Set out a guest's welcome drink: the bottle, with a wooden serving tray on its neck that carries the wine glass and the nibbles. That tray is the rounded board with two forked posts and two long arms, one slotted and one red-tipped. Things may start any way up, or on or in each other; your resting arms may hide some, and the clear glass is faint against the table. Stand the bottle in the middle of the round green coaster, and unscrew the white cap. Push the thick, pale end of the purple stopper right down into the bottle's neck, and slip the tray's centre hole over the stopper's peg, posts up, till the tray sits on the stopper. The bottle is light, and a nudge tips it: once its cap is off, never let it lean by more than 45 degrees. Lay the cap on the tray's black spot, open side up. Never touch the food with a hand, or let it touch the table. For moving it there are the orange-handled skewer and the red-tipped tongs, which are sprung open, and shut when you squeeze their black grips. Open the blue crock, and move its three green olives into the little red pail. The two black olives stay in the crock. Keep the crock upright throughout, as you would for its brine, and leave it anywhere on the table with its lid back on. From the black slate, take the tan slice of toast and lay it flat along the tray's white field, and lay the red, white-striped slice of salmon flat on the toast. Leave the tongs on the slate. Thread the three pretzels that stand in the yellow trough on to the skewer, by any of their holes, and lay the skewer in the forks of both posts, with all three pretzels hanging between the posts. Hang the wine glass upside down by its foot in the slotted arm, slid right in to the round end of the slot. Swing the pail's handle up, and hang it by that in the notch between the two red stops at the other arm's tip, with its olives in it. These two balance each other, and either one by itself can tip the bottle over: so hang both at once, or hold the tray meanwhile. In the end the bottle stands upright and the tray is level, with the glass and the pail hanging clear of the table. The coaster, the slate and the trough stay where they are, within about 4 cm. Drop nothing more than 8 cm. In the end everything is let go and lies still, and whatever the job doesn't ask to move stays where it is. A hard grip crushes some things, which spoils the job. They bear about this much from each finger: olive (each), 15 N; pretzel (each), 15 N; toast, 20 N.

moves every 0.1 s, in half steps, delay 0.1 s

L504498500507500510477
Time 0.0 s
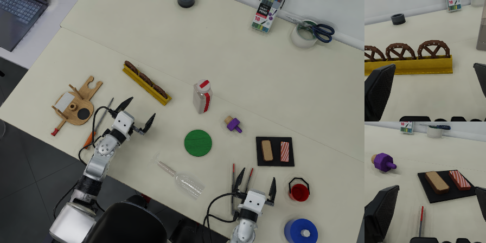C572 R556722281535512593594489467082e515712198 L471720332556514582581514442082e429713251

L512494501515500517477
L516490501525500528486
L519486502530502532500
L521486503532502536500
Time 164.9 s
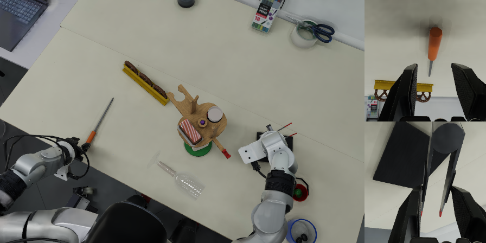C572 R568719305525591533454481587030e545665247 L423727306521582553407500537035e396666247

R540534477481500463500
R532522484486500473500
R524518490491500482500
R518518495496502488500
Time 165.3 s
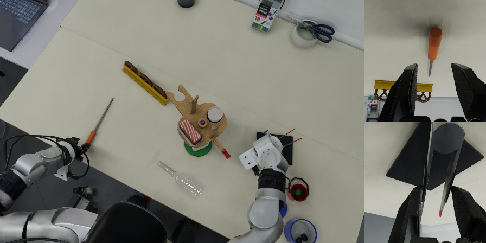C572 R571725302538589525451496587030e544668248 L423727306521582553407500537035e396666247

R518518495497502490500
R517514498498502492500
R513510500498500492500
R514504497498500492500
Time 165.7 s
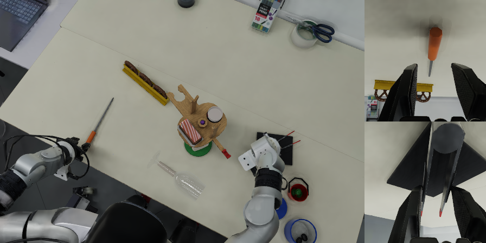C572 R572729302540589524452498588030e542670249 L423727306521582553407500537035e396666247

R514506497498500492500
R513508498498500492500
R514508497498500492500
R515500499498500492500
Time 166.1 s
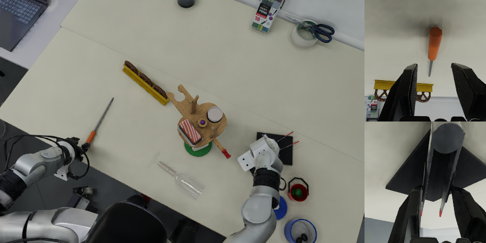C572 R572731301540589524452498587030e541672250 L423727306521582553407500537035e396666247

R515496499498500492500
R513496498498500492500
R513496495498500492500
R512496496498500492524
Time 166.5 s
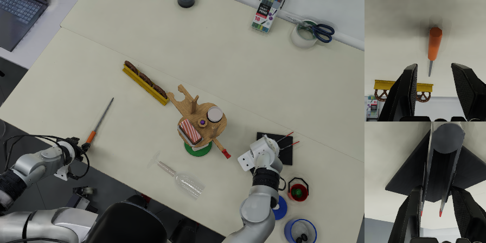C572 R572732302540588524452498588030e541673250 L423727306521582553407500537035e396666247

R516494496498500492524
R513494498499500494514
R509494500
hold
